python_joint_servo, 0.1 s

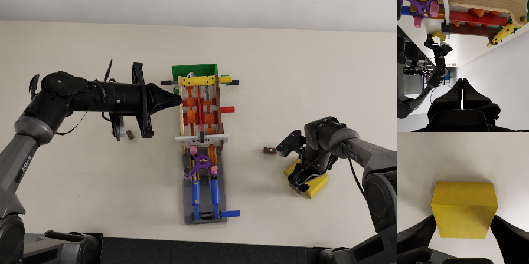R joints 13 101 -44 -8 49 -26, 214 -274 19, -20 -18 -96, 69 -72 -1, 87. L joints -8 83 -58 -70 65 -79, 297 82 272, 22 -87 -44, 97 25 -1, 0. Camera -3 12 840, 38 3 -93, 5 -100 -1
right.servo_j([0.226, 1.760, -0.766, -0.138, 0.862, -0.454])
right.gripper.move(0.087)
left.servo_j([-0.143, 1.457, -1.017, -1.227, 1.126, -1.384])
left.gripper.move(0.000)

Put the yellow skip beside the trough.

right.servo_j([0.226, 1.760, -0.765, -0.139, 0.861, -0.454])
right.gripper.move(0.085)
